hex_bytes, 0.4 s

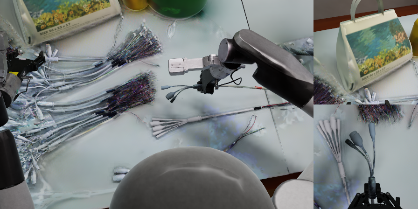R 142 984 318, -24 97 -3, -2 2 100, 14. L -392 918 395, 4 58 81, 100 4 -7, 69. Camera 1088, 0 97 25, 100 0 0

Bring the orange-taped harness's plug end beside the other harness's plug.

82156A7678317956E7FFF800800800800800800000
